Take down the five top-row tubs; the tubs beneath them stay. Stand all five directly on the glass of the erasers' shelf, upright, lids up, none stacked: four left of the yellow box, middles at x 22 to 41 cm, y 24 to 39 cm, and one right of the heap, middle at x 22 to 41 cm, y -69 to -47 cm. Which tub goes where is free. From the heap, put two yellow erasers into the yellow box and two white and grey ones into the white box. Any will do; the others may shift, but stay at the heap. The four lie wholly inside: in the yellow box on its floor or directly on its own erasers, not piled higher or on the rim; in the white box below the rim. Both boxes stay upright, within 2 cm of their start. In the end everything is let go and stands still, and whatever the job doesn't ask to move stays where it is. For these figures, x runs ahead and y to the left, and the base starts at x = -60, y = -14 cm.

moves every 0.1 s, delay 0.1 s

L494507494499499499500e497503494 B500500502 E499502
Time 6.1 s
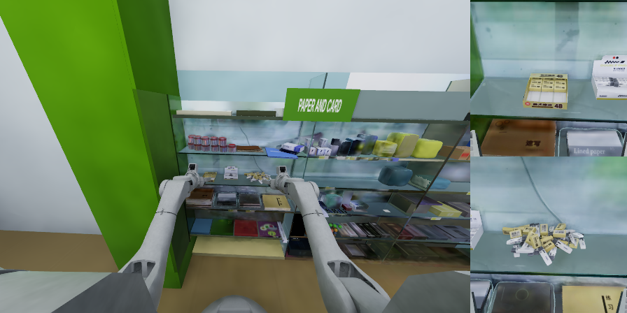C521 R566620438502543590600498499119e553599282 L446618439496541591600501504119e436599280 E500522

L477524476497498498500e488509477
L455544452495497498500e475514454
L442557429493497498500e465515433
L441556413492498499500e460509419
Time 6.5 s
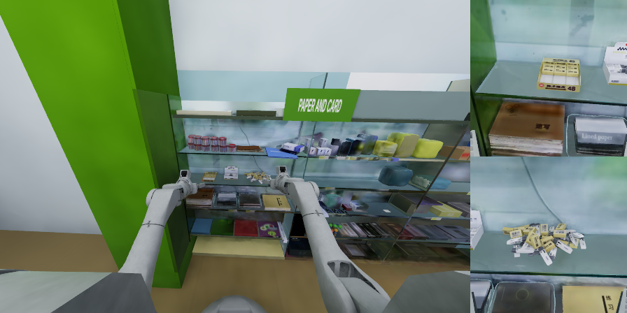C521 R566620438502543590600498499119e553599282 L435628428495545589600498507119e430602269 E500522

L449547406492500501500e459498414
L463535408492502503500e460487417
L478524418492504503500e464480428
L490514435493505503500e472478445
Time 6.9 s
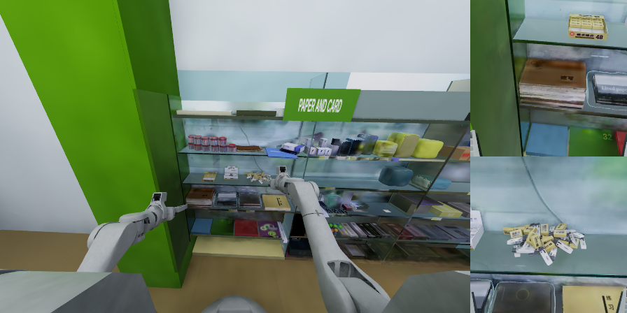C521 R566620438502543590600498499119e553599282 L417642394495552585600498507119e416601240 E500522

L497509458495505502500e483484466
L500506480498503501500e493492484
L502503494
L502500499
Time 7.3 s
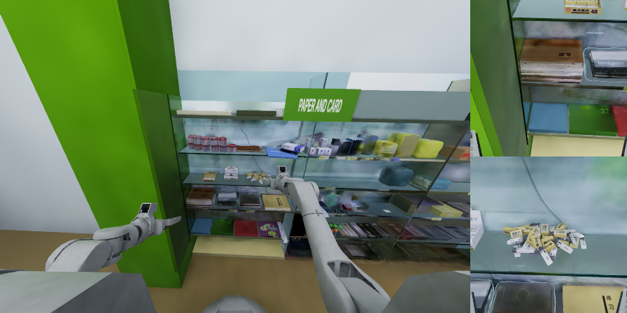C521 R566620438502543590600498499119e553599282 L415645380498557582600500502119e409596227 E500522

hold
hold
R499504494e502503494
R496515477499500499500e507512477
R488531453497498498500e514521455
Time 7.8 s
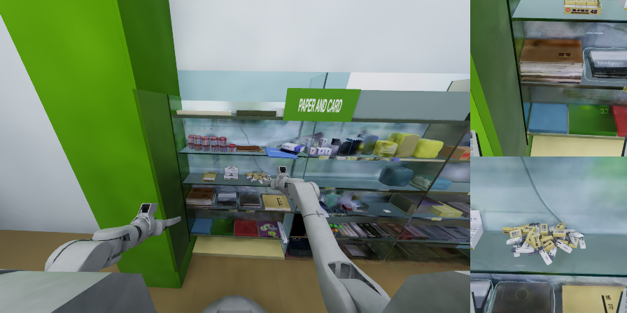C521 R566621435502543590600497499119e555601276 L415645380498556583600500502119e409596227 E500522

R479545429495496498500e520525434
R468552411493494499500e523523420
R457552400491492500500e524515415
R453545400491492501500e523506419
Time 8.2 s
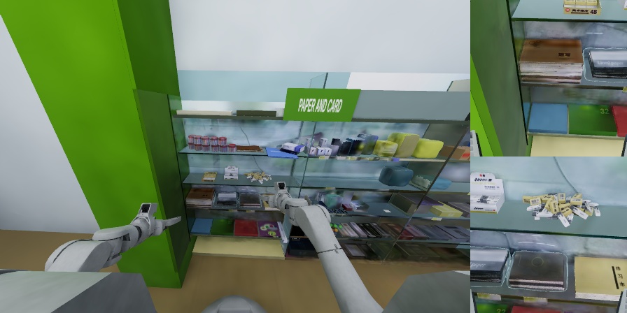C521 R553637405495549587600497507119e561608253 L416645380498556583600500502119e409596227 E500522

R458535413491493501500e519499433
R472522440494495501500e513497456
R488511472497497501500e506498480
R496504491
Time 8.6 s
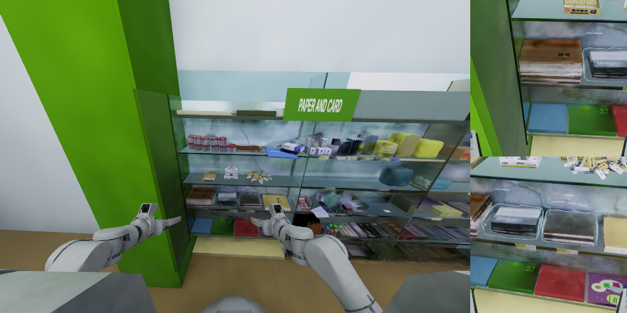C521 R542646382489556582599499514119e567609234 L416645380498556583600500502119e409596227 E500522

R498501498
hold
hold
B505500499
B510499499
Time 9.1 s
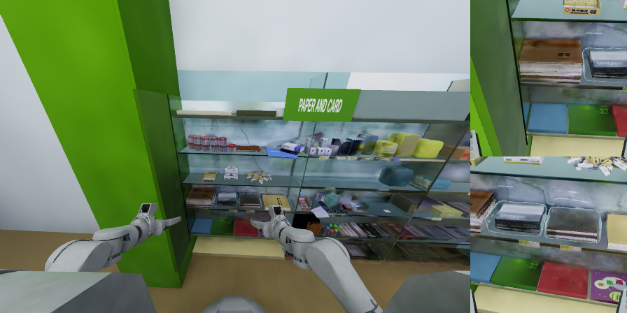C521 R541647381488556582599500514119e567609233 L416645380498556583600500502119e409596227 E500522

B515499499
B519499499
B521498499
B522498499
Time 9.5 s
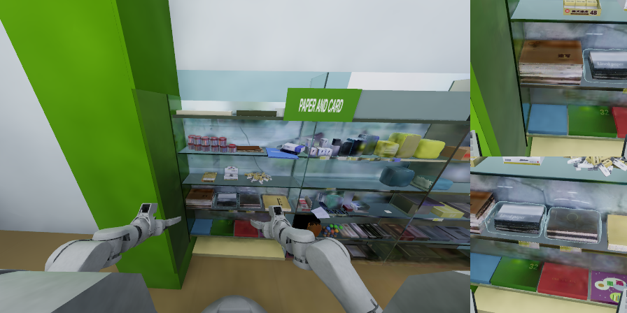C521 R541639387488556582599500515119e567601240 L415637387498556583600500502119e409588233 E500522

B522498499
B522498499
B522498499
B522497499
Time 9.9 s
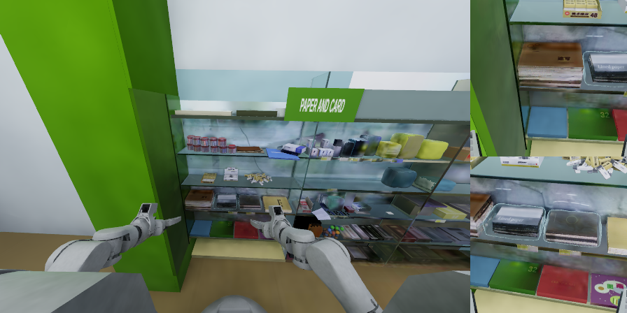C521 R540641387488556582599500514119e567603239 L415639387498556583600500502119e409590233 E500522

B522497499
B522497499
B522497498
B522498498
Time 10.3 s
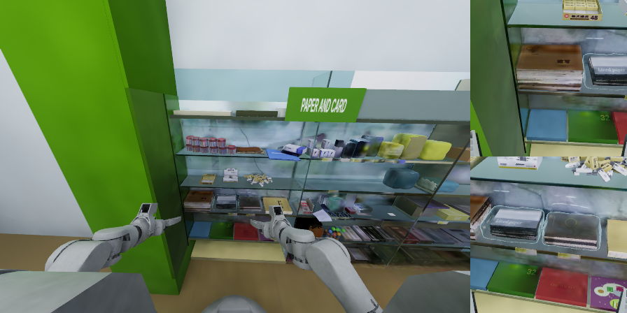C521 R542641387488556582599500515119e569603239 L417639386498556583600500502119e411590233 E500522

B522498499
B522498499
B522497499
B522497499
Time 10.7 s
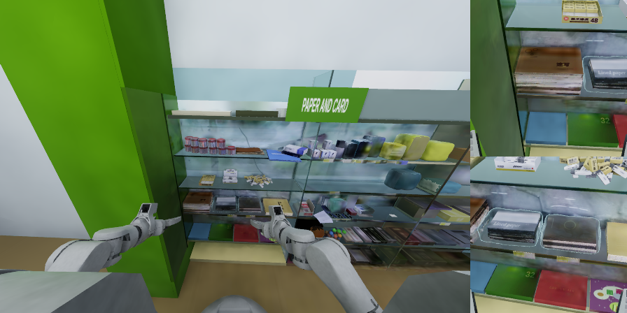C520 R538644387487556582599500516119e566606239 L413642385497556582600500503119e408593231 E500522

B522497499
B522497498
B522497498
B523498498
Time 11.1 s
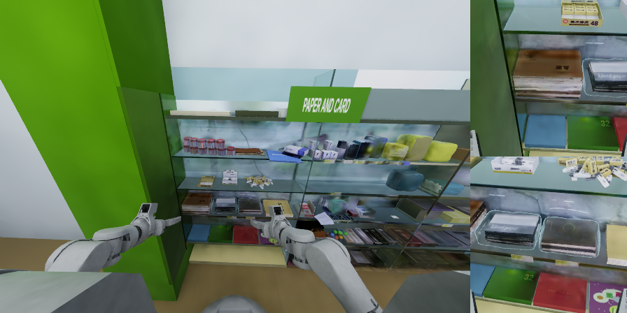C521 R543640387488556582599500515119e571602239 L418638386498556583600500502119e412589233 E500522

B523498499
B523498499
B522498499
B522497499
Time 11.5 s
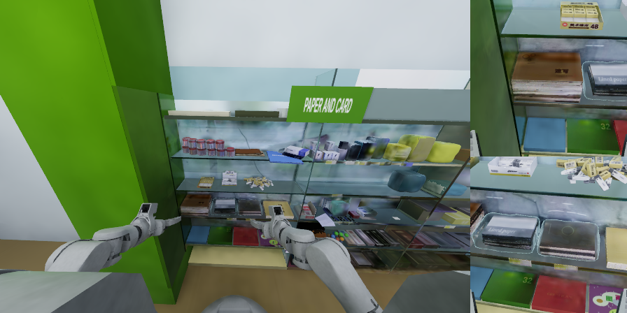C521 R539643385488556582599500515119e566605238 L414642384498556583600500502119e408593231 E500522

B522497499
B522497498
B522497498
B522497498
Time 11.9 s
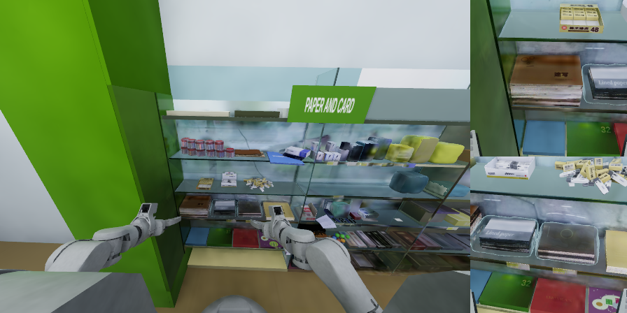C521 R540641387488556582599500515119e567603239 L415640386498556583600500502119e409591232 E500522

B522497499
B522498499
B522498499
B522498499
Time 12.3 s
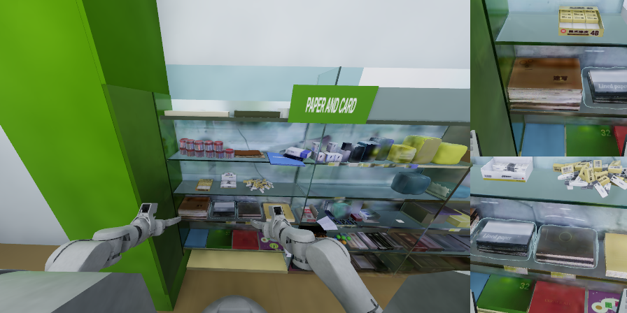C521 R540643387488556582599500515119e567605239 L415641386498556583600500502119e409592232 E500522

B522498498
B523497498
B523497499
B523497499
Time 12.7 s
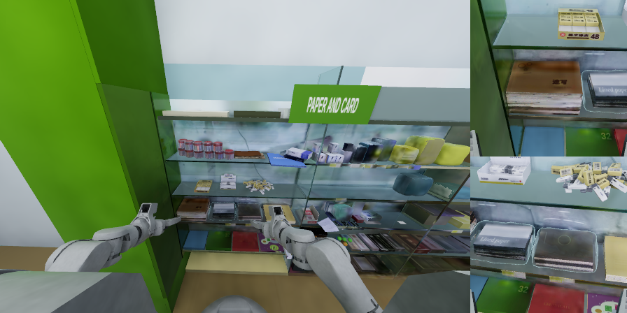C521 R542641386488556582599500515119e569603238 L417639385498556583600500503119e411590231 E500522

B522497499
B522497499
B522497498
B522498498
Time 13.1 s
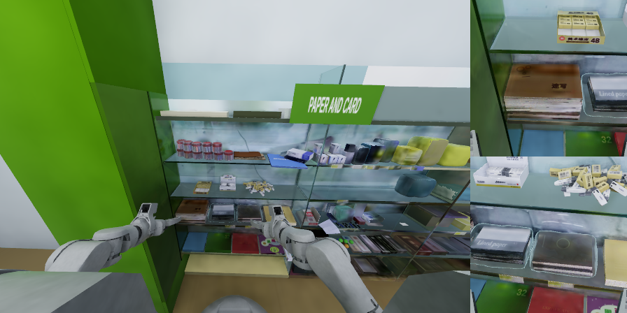C521 R540641386488556582599500515119e567603238 L415639385498556583600500502119e409590231 E500522

B522498499
B522498499
B522498499
B522497499
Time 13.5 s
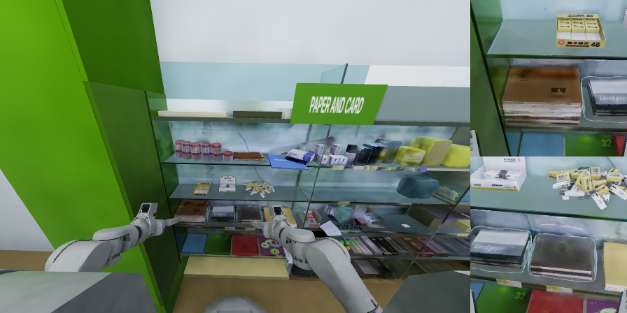C521 R541640386488556582599500514119e568602239 L416639386498556583600500502119e410590233 E500522

B522497498
B522497498
B522497499
B523497499
